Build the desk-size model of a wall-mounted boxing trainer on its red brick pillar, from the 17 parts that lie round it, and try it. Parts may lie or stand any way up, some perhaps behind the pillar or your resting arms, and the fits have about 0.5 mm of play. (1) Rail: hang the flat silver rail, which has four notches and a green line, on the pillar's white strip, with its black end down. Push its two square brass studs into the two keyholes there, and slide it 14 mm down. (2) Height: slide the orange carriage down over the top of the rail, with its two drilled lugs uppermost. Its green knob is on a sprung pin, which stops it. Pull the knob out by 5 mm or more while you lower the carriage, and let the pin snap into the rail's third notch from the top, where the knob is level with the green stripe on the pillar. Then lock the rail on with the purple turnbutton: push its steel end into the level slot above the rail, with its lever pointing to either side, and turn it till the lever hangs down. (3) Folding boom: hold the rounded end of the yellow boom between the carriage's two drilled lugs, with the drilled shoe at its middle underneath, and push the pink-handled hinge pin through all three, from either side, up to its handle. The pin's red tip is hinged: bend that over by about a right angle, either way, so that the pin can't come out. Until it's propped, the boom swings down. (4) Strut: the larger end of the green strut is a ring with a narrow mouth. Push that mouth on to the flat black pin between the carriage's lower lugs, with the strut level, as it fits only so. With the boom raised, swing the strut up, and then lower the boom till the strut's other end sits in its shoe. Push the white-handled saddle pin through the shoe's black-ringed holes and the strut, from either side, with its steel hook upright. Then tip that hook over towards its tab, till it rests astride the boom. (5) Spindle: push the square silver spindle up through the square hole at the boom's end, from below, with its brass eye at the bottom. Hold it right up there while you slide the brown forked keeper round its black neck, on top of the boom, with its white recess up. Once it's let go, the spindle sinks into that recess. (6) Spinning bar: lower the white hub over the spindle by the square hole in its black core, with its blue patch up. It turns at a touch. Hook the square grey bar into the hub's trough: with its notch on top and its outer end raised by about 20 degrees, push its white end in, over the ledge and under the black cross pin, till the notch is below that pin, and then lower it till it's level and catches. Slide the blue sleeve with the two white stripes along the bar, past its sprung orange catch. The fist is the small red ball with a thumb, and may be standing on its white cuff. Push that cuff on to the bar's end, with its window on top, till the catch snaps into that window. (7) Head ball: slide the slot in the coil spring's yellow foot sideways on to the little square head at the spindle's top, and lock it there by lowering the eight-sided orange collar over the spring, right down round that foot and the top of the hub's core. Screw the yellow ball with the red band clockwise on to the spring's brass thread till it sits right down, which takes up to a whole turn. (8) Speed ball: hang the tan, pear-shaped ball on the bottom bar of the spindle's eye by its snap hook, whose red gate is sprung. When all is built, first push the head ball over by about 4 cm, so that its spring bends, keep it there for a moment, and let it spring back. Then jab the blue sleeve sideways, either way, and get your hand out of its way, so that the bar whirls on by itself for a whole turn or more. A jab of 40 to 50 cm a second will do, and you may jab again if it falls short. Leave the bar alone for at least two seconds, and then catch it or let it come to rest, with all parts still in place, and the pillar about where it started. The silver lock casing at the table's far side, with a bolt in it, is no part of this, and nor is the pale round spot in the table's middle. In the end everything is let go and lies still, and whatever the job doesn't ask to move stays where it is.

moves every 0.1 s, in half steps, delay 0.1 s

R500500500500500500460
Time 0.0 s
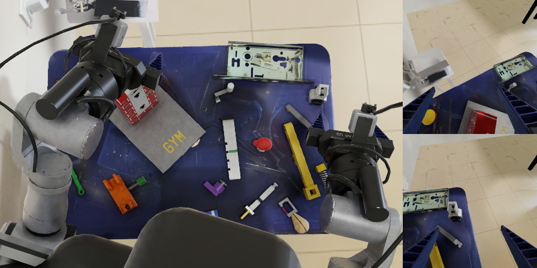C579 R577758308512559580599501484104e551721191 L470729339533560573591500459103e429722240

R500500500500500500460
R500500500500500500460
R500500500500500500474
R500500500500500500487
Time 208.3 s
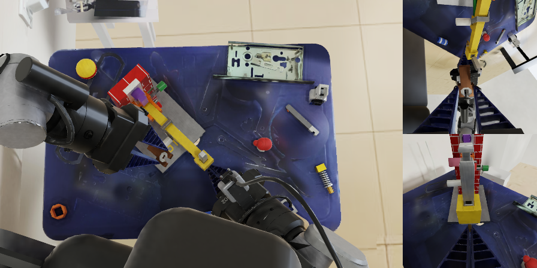C579 R503759282436545563570500571005e595700198 L484720282558580488554474580026e383679266

R500492498498500498497
R499494496495500497496
R500500500500500500496
R500500500500500500496
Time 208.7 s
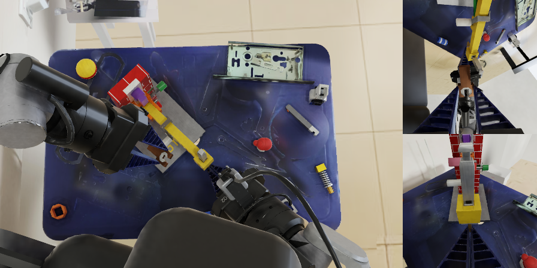C579 R503758281437547562570500571005e596699200 L484720282558580488554474580026e383679266

hold
hold
hold
hold
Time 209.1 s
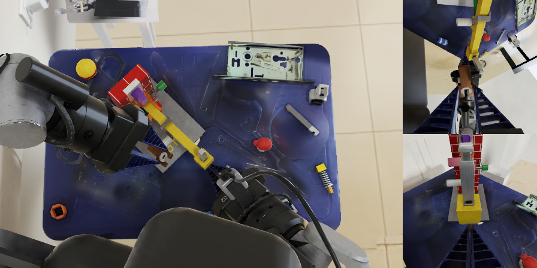C579 R504758282437547562570500571005e596699200 L484720282558580488554474580026e383679266

L502478498500498502490
L501456496500494502490
L500420498501488504490
L500398498498482509490
L509406514500482516490
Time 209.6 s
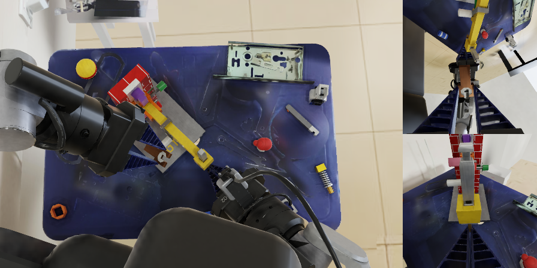C579 R503758281437547562570500571005e596699200 L484708280557582490547478585026e384672271

L516424527499482521490
L523482536500494527490
L525534539501506531490
L517536521497506521490
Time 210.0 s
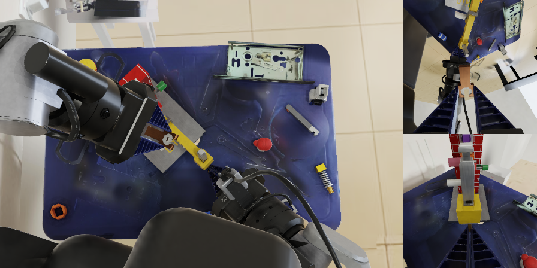C579 R503758281437547562570500571005e596699200 L488699286542590493543486589026e394661285

L511542514500508516490
L512560516502514518490
L511566512500516518490
L509564510504514518490
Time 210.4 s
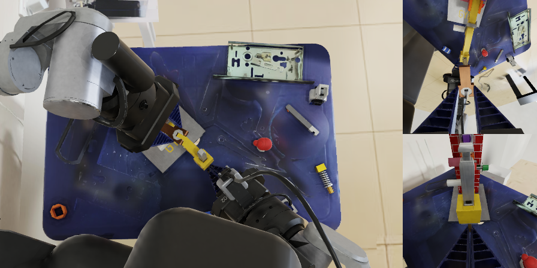C579 R503758281437547562570500571005e596699200 L490710290529595491552493585026e407664293

L508568506504514516490e536508514
L507570505504516516490e534506513
L503544505502510510490
L504544501502510510490
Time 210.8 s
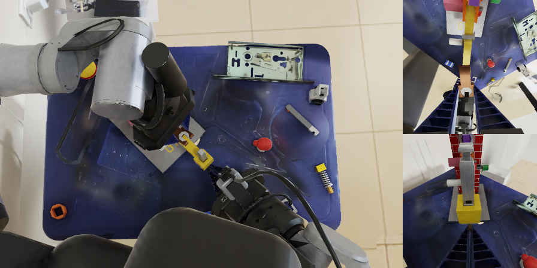C579 R503758281437547562570500571005e596699200 L492723291517598491561496579026e414667296

L505554505507512511490
L504556499504512509490
L502544502502510508490
L500528498501506506490e512494506
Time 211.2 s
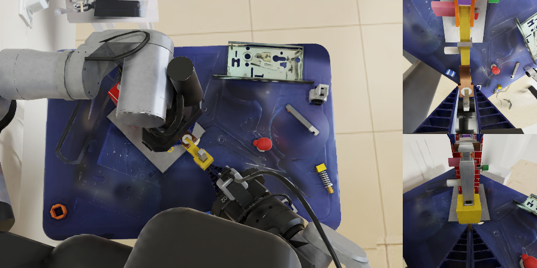C579 R503758281437547562570500571005e596699200 L493734292511599493568498573026e419671297

L503520495e507490505
L507516494
L510516491500502502490
L509514494
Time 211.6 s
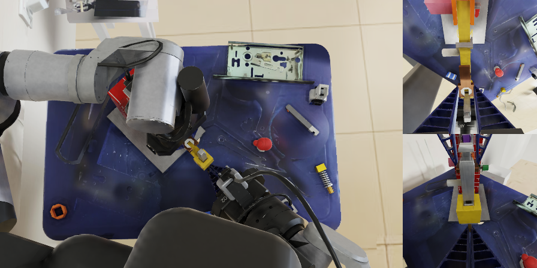C579 R503758281437547562570500571005e596699200 L494738291508599494569499572026e422671297

L505512495
L505510495
L505510495500502500490
L505510495
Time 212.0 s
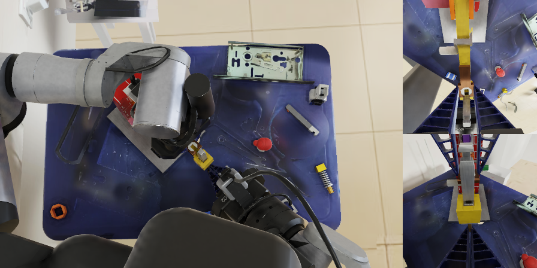C579 R503758281437547562570500571005e596699200 L496740290508599494570499572026e423672297

L503510495e507494503
L502508498e505492503
hold
hold
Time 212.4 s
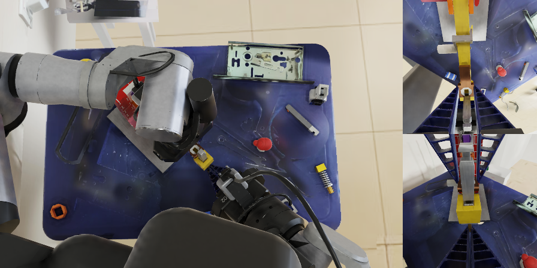C579 R503758281437547562570500571005e596699200 L497742289508599494570499571026e424672298

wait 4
L500502500
L502504498500502502490
L501506496
L503508495
L502508498
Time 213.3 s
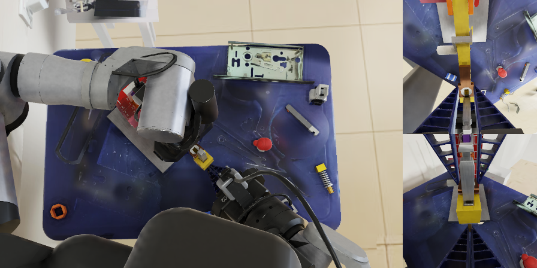C579 R503758281437547562570500571005e596699200 L497743289507600494571499571026e425672298

L502506498
L502506498
L501506496
L501504496
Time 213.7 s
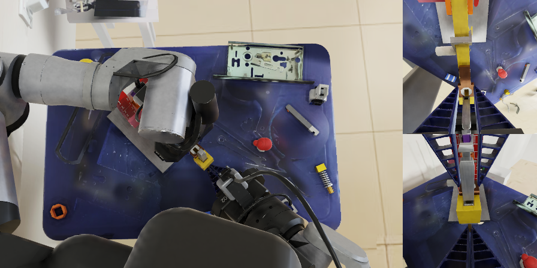C579 R503758281437547562570500571005e596699200 L497744289507600494571499571026e425673298

L500500500
hold
hold
hold
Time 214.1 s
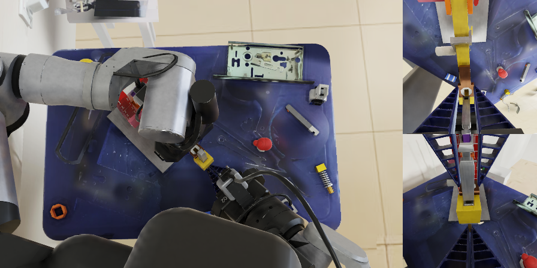C579 R503758281437547562570500571005e596699200 L497744289507600494571499571026e425673298

hold
L500500498
L499500496
L503500493
L505500493
L505500495
L505500495
L503500495
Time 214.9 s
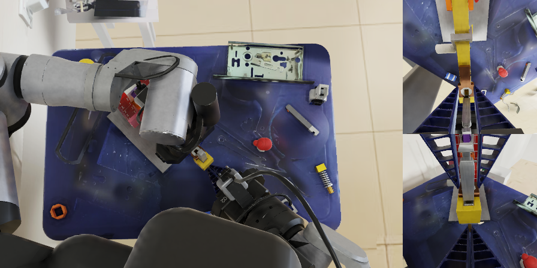C579 R503758281437547562570500571005e596699200 L497744288507600494571499571026e426673298

hold
L501500496
L503500495
L506500492
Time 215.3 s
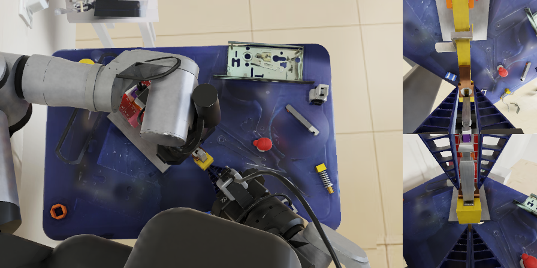C579 R503758281437547562570500571005e596699200 L498744288507600494571499571026e426673298

L508498492
L506498492
L506500492
L508500492
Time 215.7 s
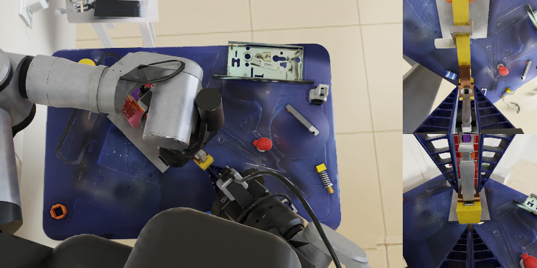C579 R503758281437547562570500571005e596699200 L499743287507600494571499571026e427673298

L510498490
L508500492
L505500495
L505500495
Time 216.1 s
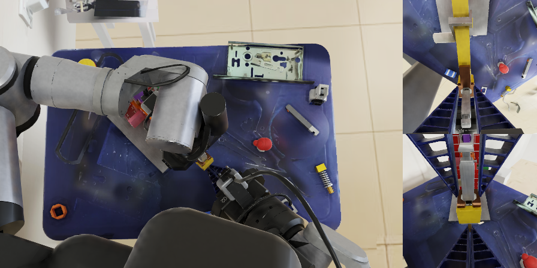C579 R503758281437547562570500571005e596699200 L500743285507600494571499571026e429674298

L505500495
L505500495
L505500495
L505500495
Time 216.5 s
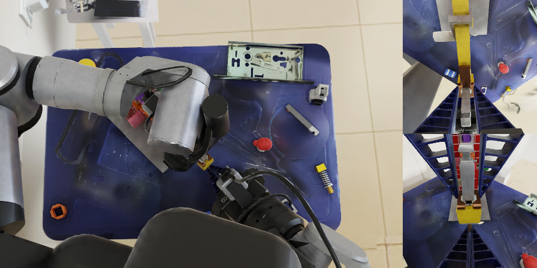C579 R503758281437547562570500571005e596699200 L501743285506600494571499571026e430674298

L505500495
L500500500
hold
hold
hold
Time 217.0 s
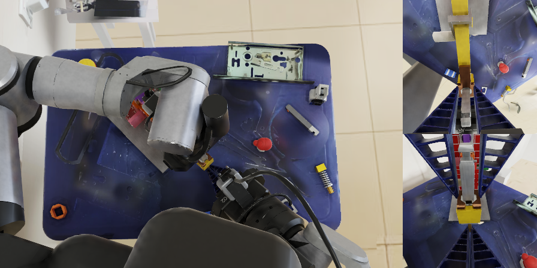C579 R503758281437547562570500571005e596699199 L501743285507600494571499570026e430674298

hold
R498502500502500502496 L500502498502500502490
R498506500503500503496 L500504498
R498510500505500505496 L502508498503502505490
R498510500505500505496 L502508498505500505490
R496510501503502505496 L502508498505500505490
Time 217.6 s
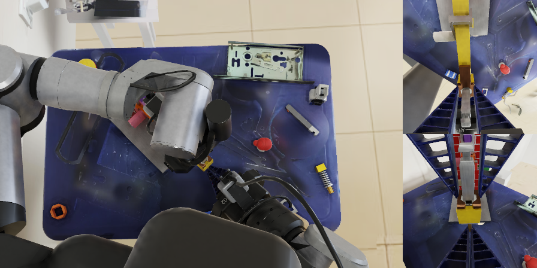C579 R503759281436544563570500571005e595700197 L501744284505600496571500570026e431674298

R496510501505502505496 L500508498505502505490
R498512500506500507496 L502508498505502505490
R498512500506500507496 L502508498505500505490e515486505
R498508500 L500504500e510484506
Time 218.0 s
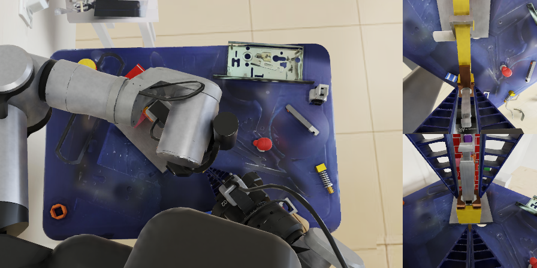C579 R502761281434539564570501571005e593702195 L501746284501600499571500570026e434674298

R500504500
hold
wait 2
R500502500500500500540 L500500500500500500514
R500502500500500500540 L500500500500500500509
